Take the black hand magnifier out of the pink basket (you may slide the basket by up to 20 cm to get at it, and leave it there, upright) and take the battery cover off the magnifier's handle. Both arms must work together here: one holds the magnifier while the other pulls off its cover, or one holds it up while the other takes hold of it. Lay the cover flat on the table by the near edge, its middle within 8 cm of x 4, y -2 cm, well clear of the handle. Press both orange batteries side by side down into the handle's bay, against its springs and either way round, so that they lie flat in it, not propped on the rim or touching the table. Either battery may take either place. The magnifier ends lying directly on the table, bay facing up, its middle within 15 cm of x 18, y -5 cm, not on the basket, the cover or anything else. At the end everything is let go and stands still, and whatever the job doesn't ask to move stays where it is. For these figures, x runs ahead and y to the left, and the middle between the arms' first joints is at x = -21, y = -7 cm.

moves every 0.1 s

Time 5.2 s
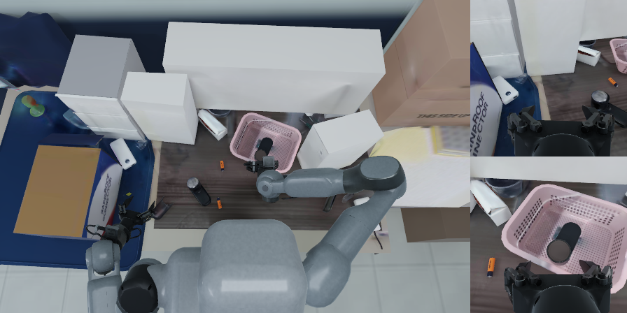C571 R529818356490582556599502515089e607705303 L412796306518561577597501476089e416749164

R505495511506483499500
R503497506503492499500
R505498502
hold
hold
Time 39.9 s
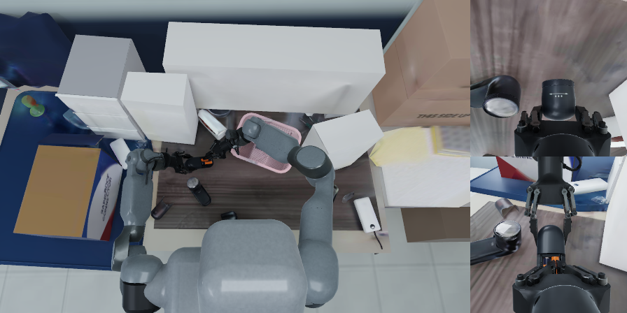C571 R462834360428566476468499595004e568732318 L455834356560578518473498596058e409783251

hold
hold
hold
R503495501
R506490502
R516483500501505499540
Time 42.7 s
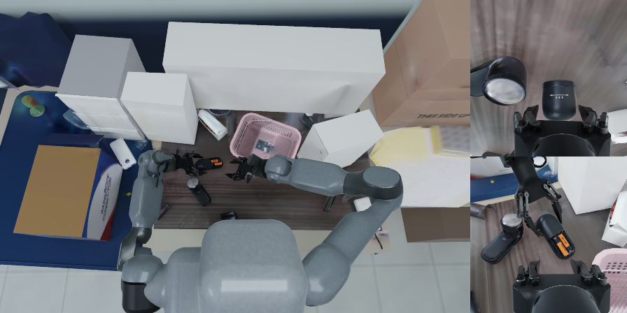C571 R492823347438576519530501595058e611718298 L467834354561577518473499596077e413785249

L494490499
L489481497
L479471496
L475464494
L477467496
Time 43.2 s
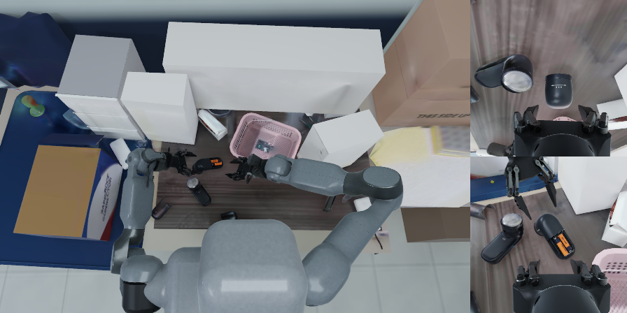C571 R492823347438576519530501595058e611718298 L459822352561577518473499596077e408783248

L483474497
L492487498e487493500
L496496500e491495500
L499502499
hold
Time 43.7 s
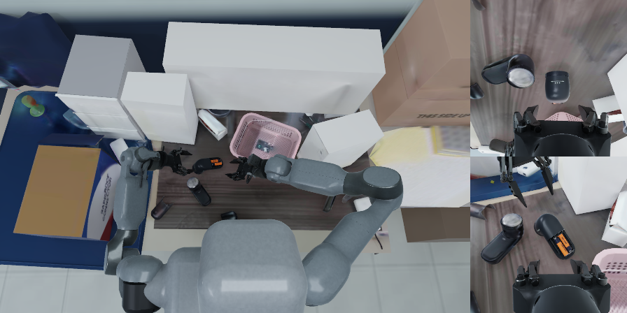C571 R492823347438576519530501595058e611718298 L456817351561577519473498596077e404781248

hold
hold
hold
hold
hold
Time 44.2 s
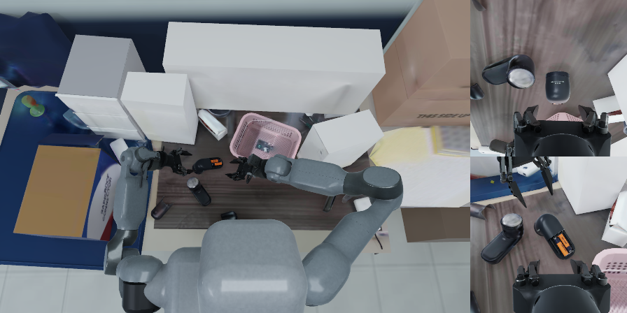C571 R492823347438576519530501595058e611718298 L456817351561577518473498596077e404781248

hold
hold
hold
hold
hold
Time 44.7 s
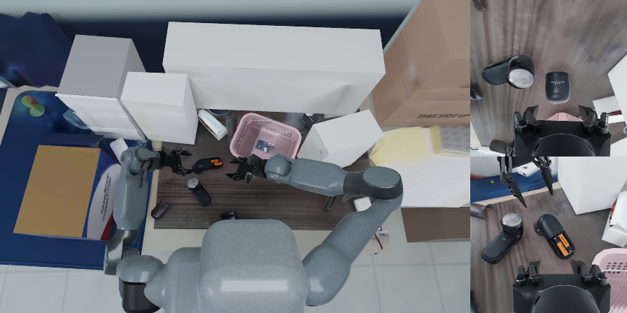C571 R492823347438576519530501595058e611718298 L456817351561577518473498596077e404781248

done
